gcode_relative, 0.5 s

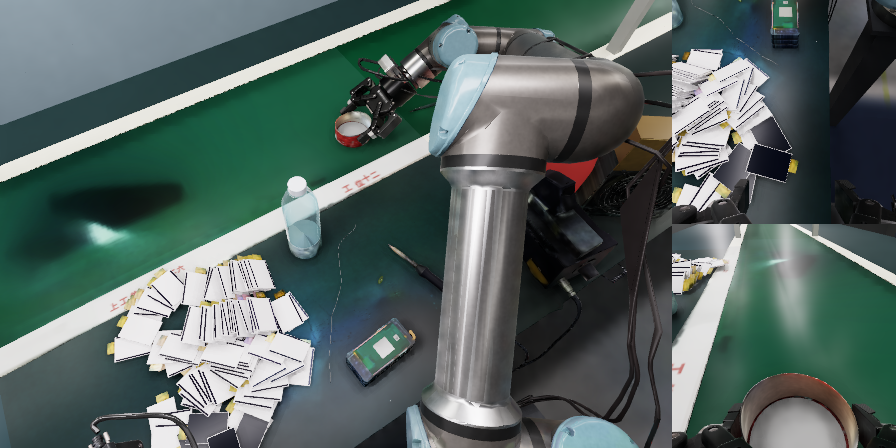R 733 -398 23, 10 82 -57, 99 -13 -1, 87. L 241 170 151, 3 -39 -92, -100 -9 1, 71. Camera 144 1 768, 44 -27 -86, -53 -85 -1

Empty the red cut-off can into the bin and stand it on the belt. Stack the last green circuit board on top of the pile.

T1 G91 G1 X-2.1 Y-19.3 Z39.2 A0.0 B0.0 C0.0 S87.6
T2 G91 G1 X0.3 Y-0.2 Z0.0 A0.0 B0.0 C0.0 S71.6
